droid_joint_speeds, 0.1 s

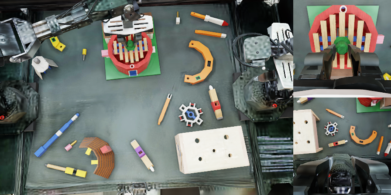R joints -2 -48 22 -1 100 -1, 4 -324 317, 3 24 -97, 100 -1 3, 38. L joints 23 30 -26 0 86 -72, 182 9 145, -1 0 -100, -6 100 0, 22. Camera -191 -26 901, 23 -2 -97, -5 -100 0

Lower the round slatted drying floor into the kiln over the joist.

[-0.02, 0.00, 0.00, -0.01, 0.00, -0.04, 0.40, 0.00, 0.00, 0.04, 0.00, -0.05, 0.00, 1.00]
